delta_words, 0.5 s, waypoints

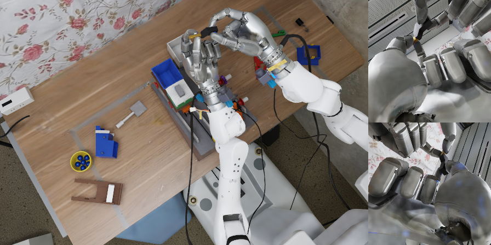R 66 611 370, -96 -15 -22, 23 -5 -97, 9, tips -55 -152 232, -54 -168 233, -29 -143 139, -8 -143 134, 11 -149 126. L 28 620 361, 11 -97 20, -21 17 96, 2, tips -57 160 215, -58 173 217, -33 153 124, -12 156 120, 8 161 112. Camera 1205, 0 97 24, 100 0 0

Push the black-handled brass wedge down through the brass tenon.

R tipaway 0 close 9t500500500i500500500 L right 1 tipaway 0 open 6t498497502i500501500m500500500
